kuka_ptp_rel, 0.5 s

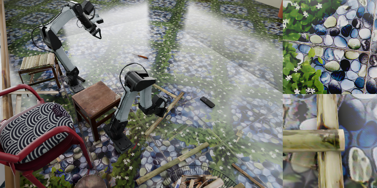R joints -2 117 28 44 -10 -10, 376 -274 101, 71 15 -69, 20 -98 0, 56. L joints 12 77 98 -84 6 12, 272 333 461, 46 0 -89, -1 -100 -1, 98. Camera -249 -813 1072, 45 55 -71, 77 -63 0

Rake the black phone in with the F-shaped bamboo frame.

R: PTP_REL {A1 0.49, A2 14.68, A3 5.80, A4 9.05, A5 -0.28, A6 -0.06}
R: GRIP(55.4)
